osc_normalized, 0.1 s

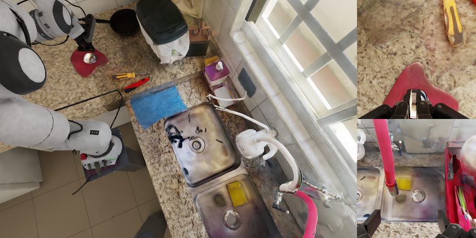R 355 -330 394, 49 2 -87, 1 -100 -2, 88. L 119 761 201, 10 2 -99, -46 -89 -6, 10. Camera 296 9 978, 11 27 -95, 92 -39 0

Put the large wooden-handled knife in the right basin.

[0.000, 0.000, 0.000, 0.000, 0.000, 0.000, -0.99, 0.051, -0.063, 0.040, 0.021, 0.008, -0.077, 0.70]
